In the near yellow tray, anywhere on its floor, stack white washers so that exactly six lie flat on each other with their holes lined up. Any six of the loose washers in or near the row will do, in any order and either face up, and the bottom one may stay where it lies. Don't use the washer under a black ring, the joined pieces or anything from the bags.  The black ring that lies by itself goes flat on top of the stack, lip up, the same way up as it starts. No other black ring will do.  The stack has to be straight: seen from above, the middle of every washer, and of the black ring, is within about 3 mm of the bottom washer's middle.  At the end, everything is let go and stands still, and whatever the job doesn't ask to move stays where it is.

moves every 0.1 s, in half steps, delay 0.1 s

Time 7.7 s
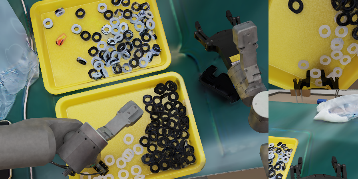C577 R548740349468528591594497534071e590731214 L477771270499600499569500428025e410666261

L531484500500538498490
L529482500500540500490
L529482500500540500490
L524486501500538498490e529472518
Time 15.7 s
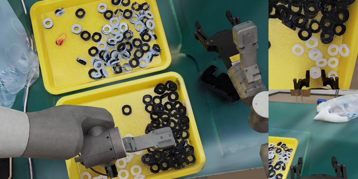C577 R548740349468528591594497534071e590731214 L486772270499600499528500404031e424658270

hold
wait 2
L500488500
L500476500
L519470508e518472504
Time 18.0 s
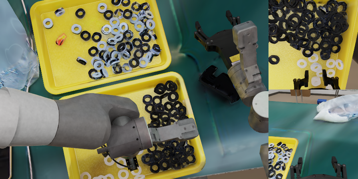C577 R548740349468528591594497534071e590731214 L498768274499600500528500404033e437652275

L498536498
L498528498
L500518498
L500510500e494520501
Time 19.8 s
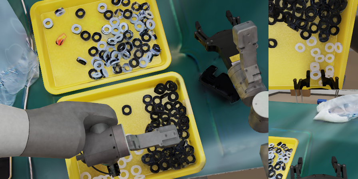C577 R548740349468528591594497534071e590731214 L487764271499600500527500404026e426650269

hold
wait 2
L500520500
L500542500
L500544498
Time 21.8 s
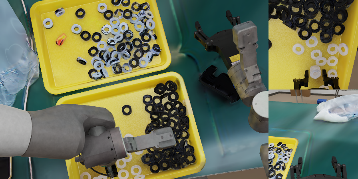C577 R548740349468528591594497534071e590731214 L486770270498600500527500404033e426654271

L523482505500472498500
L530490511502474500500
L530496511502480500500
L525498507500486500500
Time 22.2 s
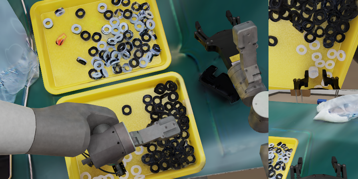C577 R548740349468528591594497534071e590731214 L490767271499600499543500410033e428653272

L518498504500488500500
L517500506502488500500e505514505
L515504505502488500500e503518505
L516506501498486498500
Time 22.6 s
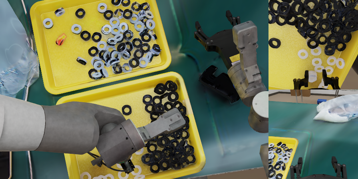C577 R548740349468528591594497534071e590731214 L494767272498600500552501414033e431654273

L516504501500486498500
L512502502500490500500
L506500501
hold
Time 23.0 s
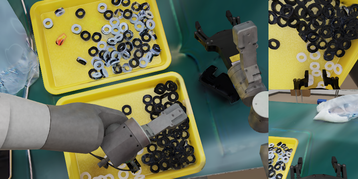C577 R548740349468528591594497534071e590731214 L496768272499600499558500419033e433656274

hold
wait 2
L500512500
L500522500
L500526498
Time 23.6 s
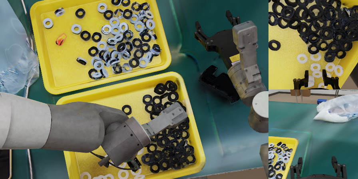C577 R548740349468528591594497534071e590731214 L496769273499600499558500419033e433657274

L501522496
L500516498e492528500
L500514498e490528500
L500512498
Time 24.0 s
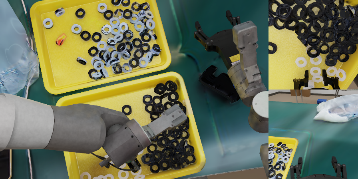C577 R548740349468528591594497534071e590731214 L496773273499600499558500419033e433661275

L500508500
L498506502
L498506500
L498506498
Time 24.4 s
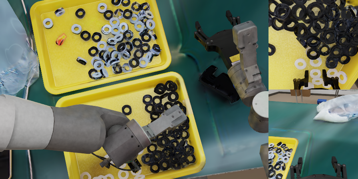C577 R548740349468528591594497534071e590731214 L496775272499600499558500419033e433663275

L500504500
L500502502500498500485e492512498
L500502502500498500485e492512498
L498502500500500500490
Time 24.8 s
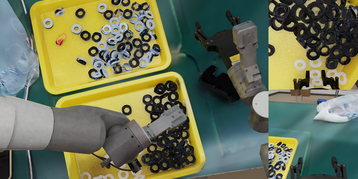C577 R548740349468528591594497534071e590731214 L497775273499600499559500419027e432664275

L498502500500500500493
L498502500500500500493
L498502500500500500493
L501498506
L501496513
L501486515
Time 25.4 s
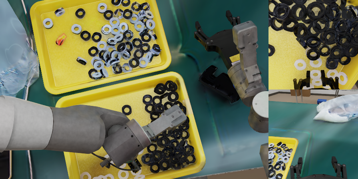C577 R548740349468528591594497534071e590731214 L497775273499600499559500419025e432664275

L502478509
L490468500500512500490
L475462493500526500490
L461458490502530498490
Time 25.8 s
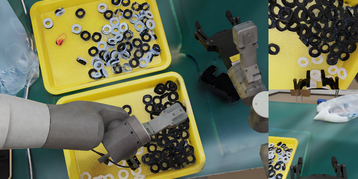C577 R548740349468528591594497534071e590731214 L495771274499600499553500415025e430661274

L456458485502530498490
L466472487500522500490
L481486494500516500490
L486492497500512500490e501468494
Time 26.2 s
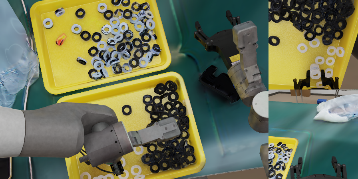C577 R548740349468528591594497534071e590731214 L488764271499600500536500407025e422657269

L487494495500512500490e507458495
L484492501502514502490
L490496498500508500490
L496498499
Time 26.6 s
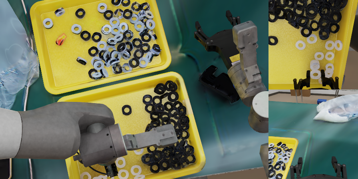C577 R548740349468528591594497534071e590731214 L486763271499600500527500404025e423652268

Le502492500
Le504492501
hold
hold
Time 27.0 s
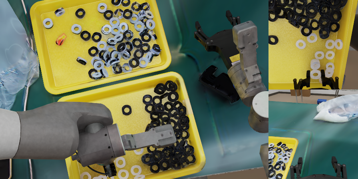C577 R548740349468528591594497534071e590731214 L486763271499600500527500404025e423651268

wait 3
L502516500
L502534500
L500536498
L500530498
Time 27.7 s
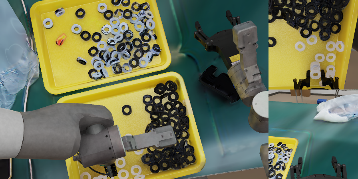C577 R548740349468528591594497534071e590731214 L486767271499600500527500404025e423653269

L500518500e514504509
L500512500e513498507
L500504502
hold
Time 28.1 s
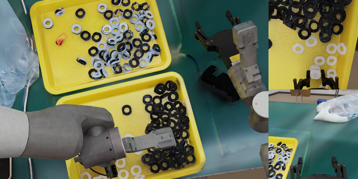C577 R548740349468528591594497534071e590731214 L486770270499600500527500404025e425655270

L500502500500500500514
L500502502500500500507
hold
hold
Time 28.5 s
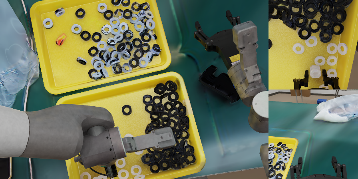C577 R548740349468528591594497534071e590731214 L486770270499600500527500404033e425655270

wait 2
L500488500
L500476500
L515476515500512500500
L528484533500526500500
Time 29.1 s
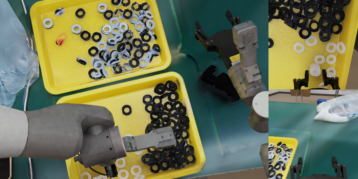C577 R548740349468528591594497534071e590731214 L486768271499600499526499403033e426653270

L534494540502528500500
L529498537502520500500e548480516
L524500530502516500500e544478513
L517500528502512502500
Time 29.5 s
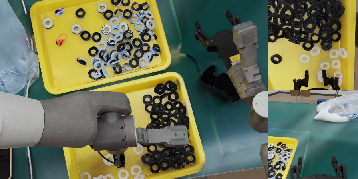C577 R548740349468528591594497534071e590731214 L493767277500600499509500400033e432651273

L514502519500512502500
L511504517500512500500
L510504512500510500500
L508504512502508500500
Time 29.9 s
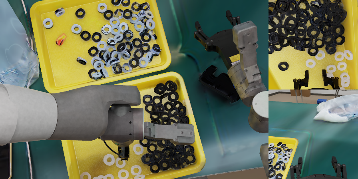C577 R548740349468528591594497534071e590731214 L495767281499600499500499400033e438649274

L510502512502508500500
L508502512500508500500
L508502510500508500500e499510504
L503502507e493512503
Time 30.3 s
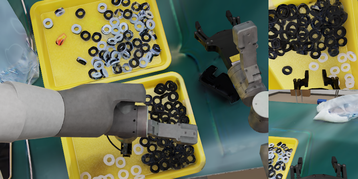C577 R548740349468528591594497534071e590731214 L497768283499600500494500400033e440649275

hold
hold
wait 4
L500516500
L500534500
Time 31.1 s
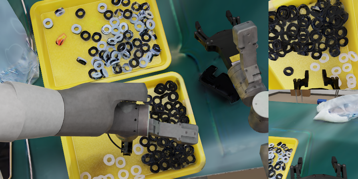C577 R548740349468528591594497534071e590731214 L498769284499600500493500400033e440651275

L498536498
L501528496e493536505
L502518498e491530502
L503512495
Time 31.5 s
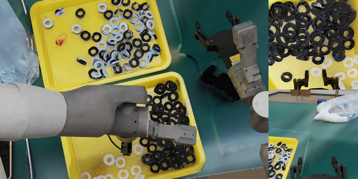C577 R548740349468528591594497534071e590731214 L497774284499600500492500400033e440656276

L500504500500498500485
L500502500500500500485
L500502502500500500490
L500502500500500500493
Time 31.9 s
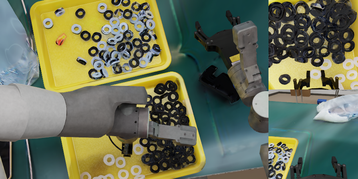C577 R548740349468528591594497534071e590731214 L498775283499600500493500400025e439657277

L500500500500500500493
L500500500500500500493
L500490500
L500476500
L487466485
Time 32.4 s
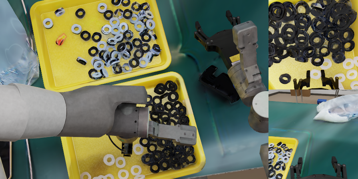C577 R548740349468528591594497534071e590731214 L497774283499600500493500400025e438657276

L473464472
L460460457
L454454449
L457456454
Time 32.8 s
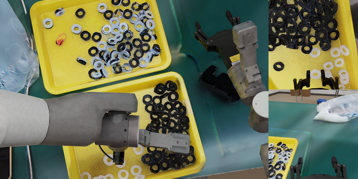C577 R548740349468528591594497534071e590731214 L492767277499600500493500400025e432651273

L463462462
L478478479e486470481
L493492494e501480494
hold
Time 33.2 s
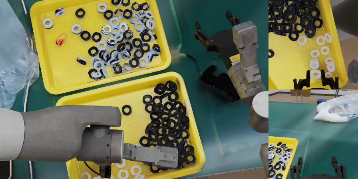C577 R548740349468528591594497534071e590731214 L486762270499600500493499400026e425646268

hold
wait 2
L500520500
L502540500
L501540496
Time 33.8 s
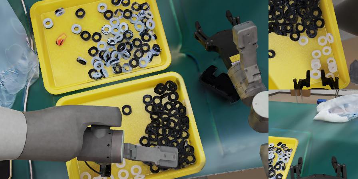C577 R548740349468528591594497534071e590731214 L486764271499600501493501400026e426646268

L501530496
L500518498
L500512498
L500506500
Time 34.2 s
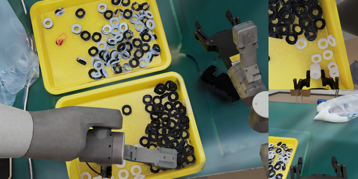C577 R548740349468528591594497534071e590731214 L486769271499600500493500400026e427651271

hold
L500500500500500500514
L500500500500500500507
hold
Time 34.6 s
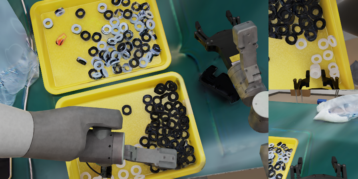C577 R548740349468528591594497534071e590731214 L486769271499600500493500400031e428651271

hold
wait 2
L500488500
L500476500
L509478524
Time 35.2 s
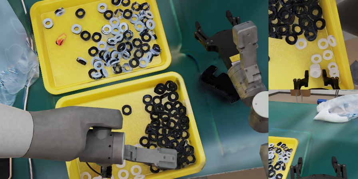C577 R548740349468528591594497534071e590731214 L486768270499600500493500400033e428650271

L518488551
L524494571
L523498572
L521500566
